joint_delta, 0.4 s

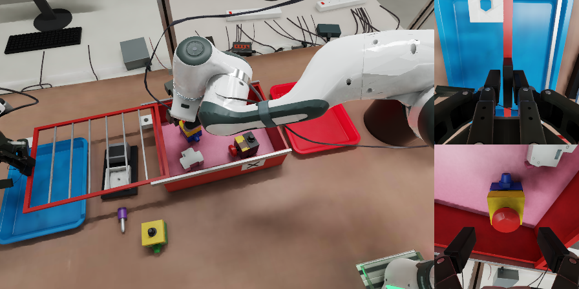R joints 10 55 45 -75 -53 127 -135, 627 -10 130, 27 9 -96, -36 93 -1, 82. L joints -14 11 12 -125 -5 135 -2, 554 495 149, 0 0 -100, 3 -100 0, 17. Camera 143 -7 790, 47 -10 -88, -22 -98 -1

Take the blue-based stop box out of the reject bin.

R506528503537511484469501 L500500500500500500500499
